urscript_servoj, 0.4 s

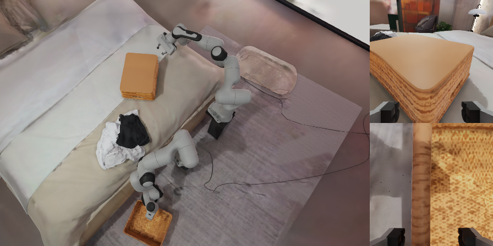R joints 61 -100 -156 -79 -101 161 2, 54 -731 107, 3 -9 -100, 34 -94 9, 54. L joints 132 77 64 -66 1 119 -54, -779 279 644, -20 -86 -47, -98 19 7, 63. Camera 184 -469 2010, -24 26 -94, 74 67 0
servoj([1.0598, -1.7436, -2.7267, -1.3872, -1.7562, 2.8078, 0.0306]) # right
rq_move(78) # right
servoj([2.3082, 1.3393, 1.1188, -1.1449, 0.0093, 2.0770, -0.9470]) # left
rq_move(48) # left

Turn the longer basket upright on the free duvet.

servoj([0.9601, -1.4926, -2.6825, -1.7167, -1.8278, 2.7352, 0.3309]) # right
rq_move(41) # right
rq_move(41) # left
